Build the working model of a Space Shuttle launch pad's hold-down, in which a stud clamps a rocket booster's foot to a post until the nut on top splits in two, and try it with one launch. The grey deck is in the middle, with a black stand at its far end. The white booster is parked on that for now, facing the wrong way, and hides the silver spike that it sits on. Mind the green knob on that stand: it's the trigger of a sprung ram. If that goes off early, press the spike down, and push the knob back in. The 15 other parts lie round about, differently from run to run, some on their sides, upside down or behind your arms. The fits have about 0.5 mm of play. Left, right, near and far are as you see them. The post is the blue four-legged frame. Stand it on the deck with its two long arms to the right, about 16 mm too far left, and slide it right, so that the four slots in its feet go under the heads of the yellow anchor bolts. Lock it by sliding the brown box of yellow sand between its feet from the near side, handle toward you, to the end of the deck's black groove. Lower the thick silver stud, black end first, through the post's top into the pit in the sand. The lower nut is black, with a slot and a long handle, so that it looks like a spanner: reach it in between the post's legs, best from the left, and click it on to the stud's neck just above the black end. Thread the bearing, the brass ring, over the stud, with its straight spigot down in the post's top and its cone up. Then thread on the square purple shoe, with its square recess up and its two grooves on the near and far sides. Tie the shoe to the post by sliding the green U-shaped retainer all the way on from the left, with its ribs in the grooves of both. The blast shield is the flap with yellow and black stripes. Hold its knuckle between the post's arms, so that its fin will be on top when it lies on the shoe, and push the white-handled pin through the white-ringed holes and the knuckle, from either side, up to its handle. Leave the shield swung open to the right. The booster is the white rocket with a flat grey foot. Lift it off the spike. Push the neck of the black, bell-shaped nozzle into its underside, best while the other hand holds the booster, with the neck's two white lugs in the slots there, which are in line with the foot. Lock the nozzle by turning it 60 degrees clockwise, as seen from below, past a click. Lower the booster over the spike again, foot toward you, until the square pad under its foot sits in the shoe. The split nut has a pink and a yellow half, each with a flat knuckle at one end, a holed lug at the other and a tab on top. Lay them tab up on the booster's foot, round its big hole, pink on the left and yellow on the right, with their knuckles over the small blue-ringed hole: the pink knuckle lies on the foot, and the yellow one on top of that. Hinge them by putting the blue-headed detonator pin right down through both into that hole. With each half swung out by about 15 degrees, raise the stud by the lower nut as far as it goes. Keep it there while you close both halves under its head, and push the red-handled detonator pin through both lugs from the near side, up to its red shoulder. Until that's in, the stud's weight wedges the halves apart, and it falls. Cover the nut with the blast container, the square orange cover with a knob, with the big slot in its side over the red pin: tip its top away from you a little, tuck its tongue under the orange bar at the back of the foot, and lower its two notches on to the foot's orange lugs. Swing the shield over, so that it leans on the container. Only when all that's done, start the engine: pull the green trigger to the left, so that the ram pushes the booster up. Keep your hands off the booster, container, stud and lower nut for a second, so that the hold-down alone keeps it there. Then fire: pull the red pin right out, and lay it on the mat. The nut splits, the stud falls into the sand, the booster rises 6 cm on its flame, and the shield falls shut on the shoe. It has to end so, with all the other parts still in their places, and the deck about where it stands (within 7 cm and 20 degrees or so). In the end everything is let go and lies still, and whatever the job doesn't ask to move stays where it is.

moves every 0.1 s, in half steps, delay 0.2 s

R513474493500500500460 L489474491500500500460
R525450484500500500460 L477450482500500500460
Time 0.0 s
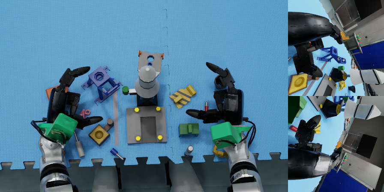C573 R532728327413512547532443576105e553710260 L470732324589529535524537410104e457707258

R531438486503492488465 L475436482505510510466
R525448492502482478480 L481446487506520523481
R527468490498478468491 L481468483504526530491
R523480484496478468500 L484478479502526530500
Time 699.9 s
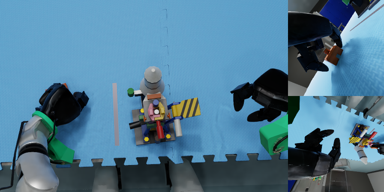C573 R554712307467593482422485561023e584671258 L445752325465576555410489457075e450695265

L496496502
L496496502
L496496502500500500460
L496496504500500502460
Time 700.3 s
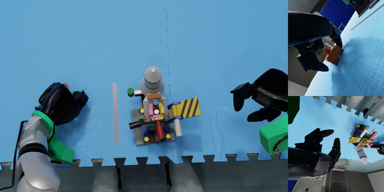C573 R554712307467593482422485561023e584671258 L445752325464576555410489457075e450695265

L494496504502500502460
L496496502502500502460
L496496502502500502460
L498498502500500502460
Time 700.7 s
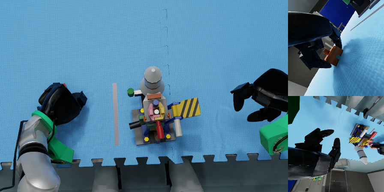C573 R554712307467593482422485561023e584671258 L445752325465576555410489457056e450695265

L496496504
L494496504
L496496502
L494496504
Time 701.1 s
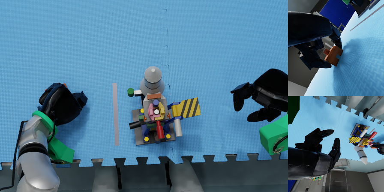C573 R554712307467593482422485561023e584671258 L445752325465576555410489457056e450695265

L498496504
L494496504
L494496502
L496496502
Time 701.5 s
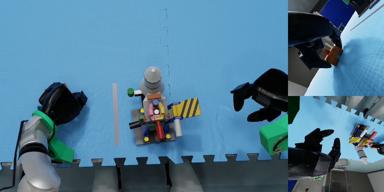C573 R554712307467593482422485561023e584671258 L445752325465576555410489457056e451695265

L496496502
hold
L496496504
L496496504
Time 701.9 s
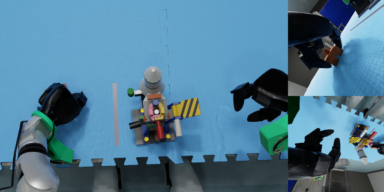C573 R554712307467593482422485561023e584671258 L445752325465576555410489457056e450695265

L496496504
L496496504
L498482502
L498466502
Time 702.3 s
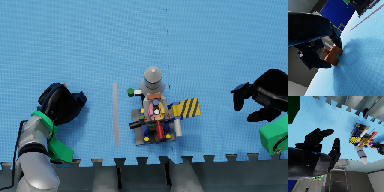C573 R554712307467593482422485561023e584671258 L445752325464576555410489457056e450694265

L512460501
L520460503500504496490
L512474503
L508486503
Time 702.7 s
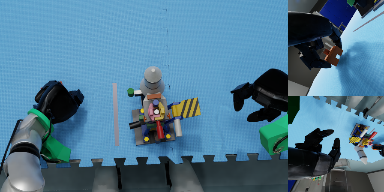C573 R554712307467593482422485561023e584671258 L444747325464576554411488457056e444689264

L502494504
L496492506
L496492506
L498494506
